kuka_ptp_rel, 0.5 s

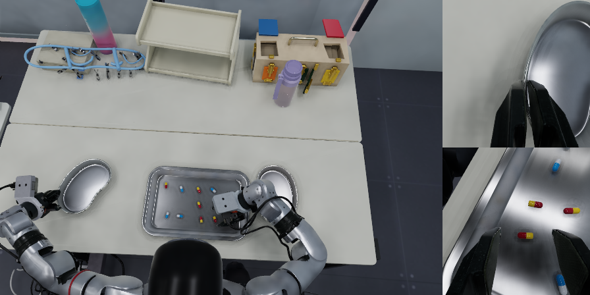R joints -45 -48 39 -9 13 22 77, 219 -43 45, -25 67 -70, 94 33 -1, 46. L joints -29 69 14 54 -18 43 -66, 273 417 53, 67 -20 -72, 1 -96 28, 5. Camera 16 -42 982, 40 -1 -91, 2 -100 2

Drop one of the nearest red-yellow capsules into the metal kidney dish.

R: GRIP(46.3)
L: PTP_REL {A1 9.36, A2 2.42, A3 10.45, A4 -39.72, A5 -9.95, A6 28.82, A7 4.70}
L: GRIP(0.0)
